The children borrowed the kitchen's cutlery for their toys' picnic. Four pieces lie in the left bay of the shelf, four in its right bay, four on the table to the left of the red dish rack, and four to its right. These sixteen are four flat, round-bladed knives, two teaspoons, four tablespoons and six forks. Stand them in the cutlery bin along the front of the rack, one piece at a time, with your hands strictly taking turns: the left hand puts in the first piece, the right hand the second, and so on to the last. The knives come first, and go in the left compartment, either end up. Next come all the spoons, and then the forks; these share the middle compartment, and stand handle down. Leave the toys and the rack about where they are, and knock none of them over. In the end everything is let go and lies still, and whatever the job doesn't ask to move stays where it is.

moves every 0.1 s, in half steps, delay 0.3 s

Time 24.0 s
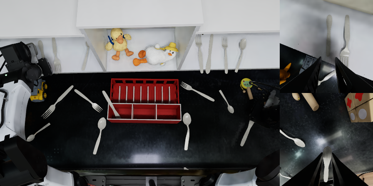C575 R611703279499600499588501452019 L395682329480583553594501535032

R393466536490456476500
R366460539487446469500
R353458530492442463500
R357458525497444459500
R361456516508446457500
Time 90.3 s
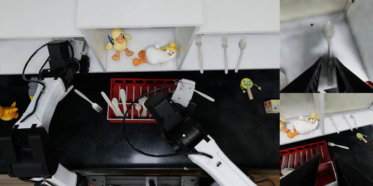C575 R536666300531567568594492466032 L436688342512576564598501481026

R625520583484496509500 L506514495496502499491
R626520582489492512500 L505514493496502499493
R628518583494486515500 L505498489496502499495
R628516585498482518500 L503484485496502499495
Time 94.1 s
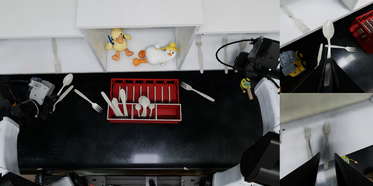C575 R598680336521578559594500467032 L412686293538574555584497447012

L487574406500512510500
L495572426499512509500
L505570457499512504500
L509572477497508501500
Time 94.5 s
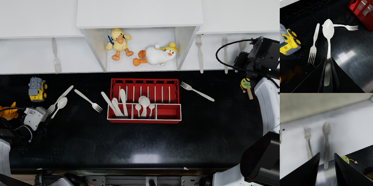C575 R598680336521578559594500467032 L404698274535576554584500446012

L515562486497506498500
L518552488495504494500
L518536488495502494500
L517526490495500494500
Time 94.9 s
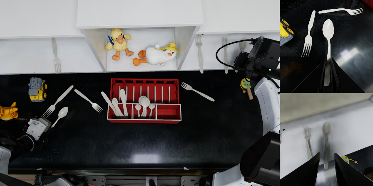C575 R598680336521578559594500467032 L403706270534577554582504442012

L517520490495500494521
L516518491496500495521
L517518490496500495512
L517518490495500494500
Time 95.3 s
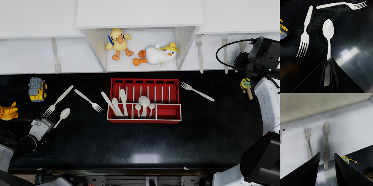C575 R598680336521578559594500467032 L403709270535577553581504442020

L513514492495500494500
L508510496
L505474496
L504440498
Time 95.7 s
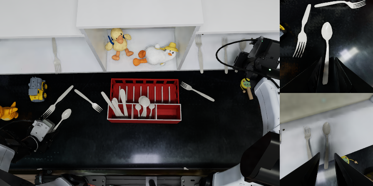C575 R598680336521578559594500467032 L405710269536577553581502442032

L503420517480504508521
L491410542464508524521
L499440558439508543509
L505470559422500558500
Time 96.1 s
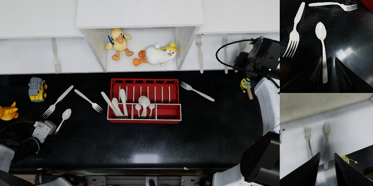C575 R598680336521578559594500467032 L408706267541578547580493441043

L505494549424490569500
L494512540431480576500
L487518525447478573500
L483514522464480567500
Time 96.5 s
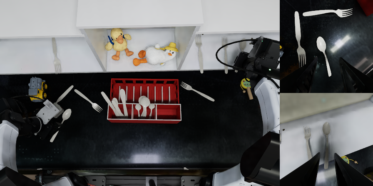C575 R598680336521578559594500467032 L414699278526596513573489432052

L475500515480482550500
L475490512493486532500
L475484512499490519500
L484484513501494513500
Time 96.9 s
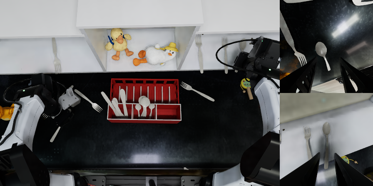C575 R598680336521578559594500467032 L417704281497599488578494437052

L488486514502496508500
L491486513502498508500
L493490510501500506500
L497494505
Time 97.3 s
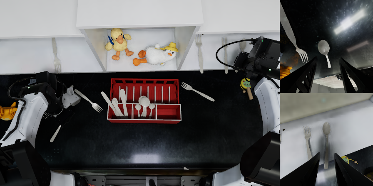C575 R598680336521578559594500467032 L415703281492599486580498441052

hold
hold
hold
hold
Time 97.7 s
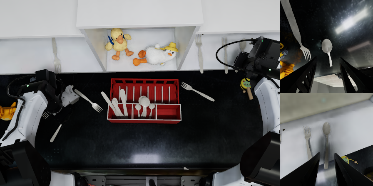C575 R598680336521578559594500467032 L414702282489599487581501441052

L499504502501486498500
L497510505501472498500
L496524502501470498500
L497536498501472498500
L500542493501480498500
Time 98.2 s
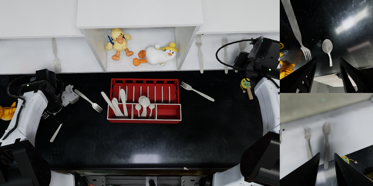C575 R598680336521578559594500467032 L413702282489598486583501444052

L502550487499488497500
L503548478496492495500
L503544478496494495500
L504532481496496495500
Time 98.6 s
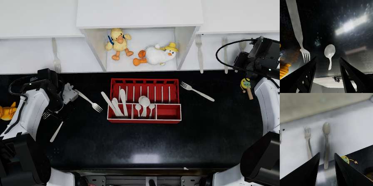C575 R598680336521578559594500467032 L413707284489599487588503452052

L504526481496496495500
L502520482498496496500
L502516482498496496500
L502514482498496496495
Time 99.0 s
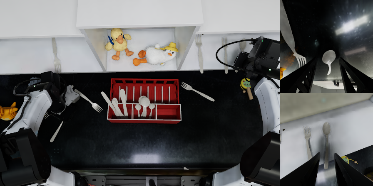C575 R598680336521578559594500467032 L413711283489598486588503453052

L501514484498496496495
L501512484498496496491
L501510484498496496491
L500510486498496496491
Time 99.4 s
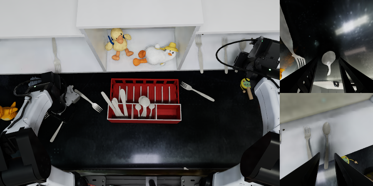C575 R598680336521578559594500467032 L413712283489598486588503453048

L499510487497496498491
L499510487498496499491
L496508488498496499491
L496494492498498499495
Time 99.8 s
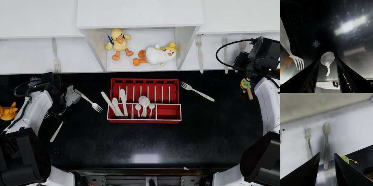C575 R598680336521578559594500467032 L414712283491599485588501453035

L493478495498498499495
L493460500500498500495
L494442508503498499506
L492438519509498501500
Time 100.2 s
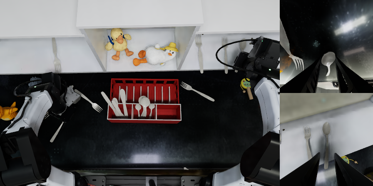C575 R598680337521578559594500467032 L414712282492598484589500454034

L492438522511500502500
L492450519512500503500
L493462517513500502500
L494468515511500502500
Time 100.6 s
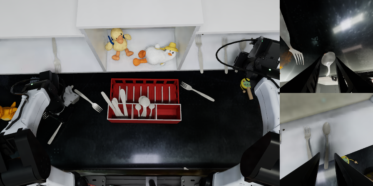C575 R598680337521578559594500467032 L414707281493598480589497454034

L494472513511500502500
L494472513511500502500
L494472513511500502500
L495476511509500501500
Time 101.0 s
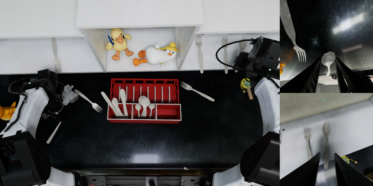C575 R598680337521578559594500467032 L414705281493598481589498454034

L497484508
L499494502
hold
hold
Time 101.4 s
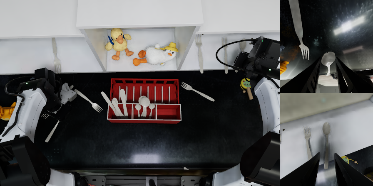C575 R598680337521578559594500467032 L413702283492599485589501454034

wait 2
L522470508508500510500
L541442514516500519500
L571402524534498528500
L588380531547494534500
L596368527559490531500
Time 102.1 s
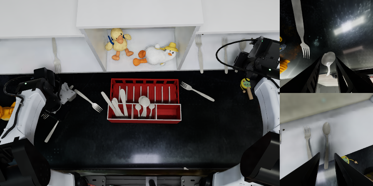C575 R598680337521578559594500467032 L416698283489599488588504454034

L596368522566488524500
L599370515570488511500
L603372512573490504500
L610380510574490488500
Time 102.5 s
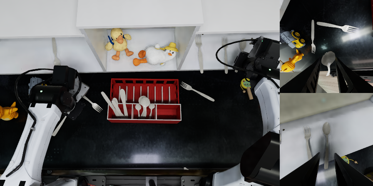C575 R598680337521578559594500467032 L433676287476595518584530455034

L615384513576488474500
L622388516574484456500
L627390512570482444500
L637404509563478429500
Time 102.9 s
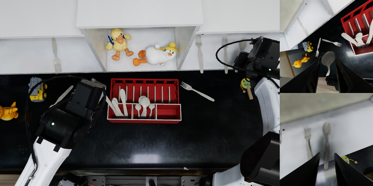C575 R598680337521578559594500467032 L454656288482582555584541466034

L642416505556474415500
L636478504540472423500
L625542501524470437500
L579614506505472479500
